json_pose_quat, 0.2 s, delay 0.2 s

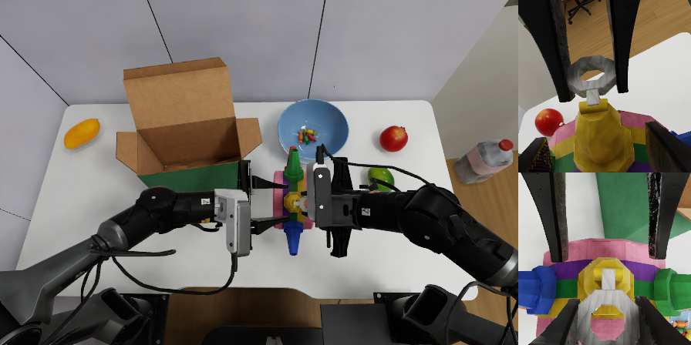R 186 -76 299, 33 59 -74, 92 -3 39, 31. L 193 -25 286, 13 -95 -28, -91 0 -41, 56. Camera 1 -3 862, 41 3 -91, 0 -100 -4
{"right": {"position": [0.186, -0.076, 0.299], "rotation": [0.080, -0.626, -0.691, -0.353], "gripper": 0.031}, "left": {"position": [0.193, -0.025, 0.286], "rotation": [0.287, 0.472, -0.645, 0.528], "gripper": 0.056}}

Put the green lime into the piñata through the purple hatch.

{"right": {"position": [0.186, -0.075, 0.298], "rotation": [0.082, -0.626, -0.690, -0.353], "gripper": 0.000}, "left": {"position": [0.196, -0.044, 0.280], "rotation": [0.296, 0.468, -0.646, 0.525], "gripper": 0.055}}
